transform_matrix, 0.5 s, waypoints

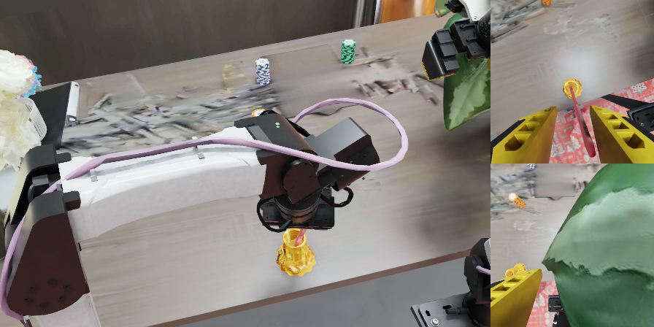R 271 -354 307, 45 0 -89, -1 -100 0, 94. L 156 -40 180, 47 -14 -87, -30 -96 -1, 44. Camera -242 72 701, 71 -7 -70, -19 -98 -9
right matrix: 0.893 -0.007 0.450 0.271 -0.007 -1.000 -0.002 -0.354 0.450 -0.002 -0.893 0.307; gripper: 0.094
left matrix: 0.829 -0.296 0.474 0.156 -0.263 -0.955 -0.135 -0.040 0.493 -0.013 -0.870 0.180; gripper: 0.044

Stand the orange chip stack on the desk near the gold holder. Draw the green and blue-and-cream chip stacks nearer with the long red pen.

right matrix: 0.893 -0.007 0.451 0.271 -0.007 -1.000 -0.001 -0.354 0.451 -0.002 -0.893 0.307
left matrix: 0.759 -0.437 0.484 0.164 -0.254 -0.882 -0.398 -0.059 0.600 0.179 -0.780 0.246; gripper: 0.050
